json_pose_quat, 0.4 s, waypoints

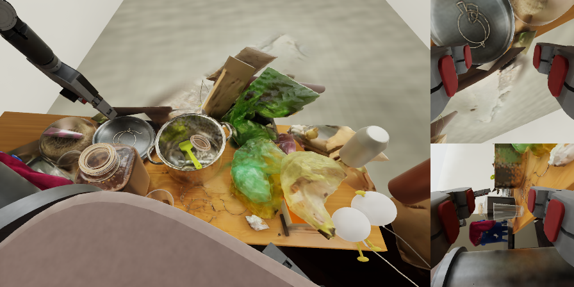R 193 -61 150, 32 95 -7, -2 -7 -100, 91. L 335 685 215, 24 23 -94, 1 97 24, 105. Base. Head 29 56. Camera 71 39 793, 49 26 -83, 48 -88 1
{"right": {"position": [0.193, -0.061, 0.150], "rotation": [0.672, -0.723, 0.118, -0.111], "gripper": 0.091}, "left": {"position": [0.335, 0.685, 0.215], "rotation": [0.120, 0.018, 0.986, 0.117], "gripper": 0.105}, "base": [0.000, 0.000, 0.000], "head": [0.499, 0.980]}

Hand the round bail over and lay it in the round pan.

{"done": true}
